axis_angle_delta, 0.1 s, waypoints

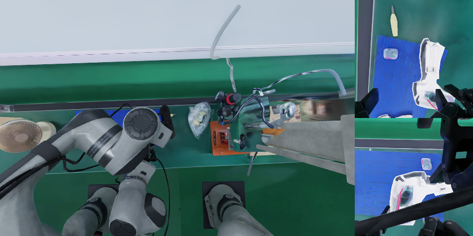R 287 92 115, 51 4 -86, 8 -100 0, 53. L 373 63 158, -3 15 -99, -97 -22 0, 88. Camera 370 -65 797, 8 -1 -100, -2 -100 1

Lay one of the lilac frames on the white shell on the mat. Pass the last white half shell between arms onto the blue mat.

right position: 0.0 0.0 0.1; rotation: 0.76 -0.61 -0.21 0.1; gripper: 1.2
left position: -2.6 -6.6 -0.3; rotation: 0.60 0.02 -0.80 2.7
